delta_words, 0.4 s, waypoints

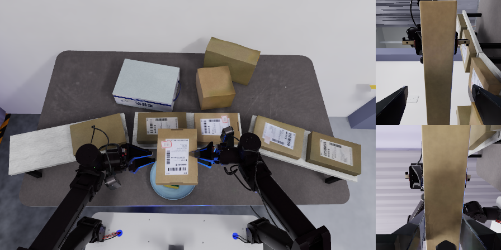R 47 759 242, -100 3 -1, 3 100 0, 31. L -89 764 239, 99 -1 11, 1 100 -1, 73. Camera 1041, 4 91 42, 100 -4 0

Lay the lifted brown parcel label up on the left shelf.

R away 1 tipaway 0 close 10 L right 42 up 4 tipaway 1 cw 6 tipright 1 close 40
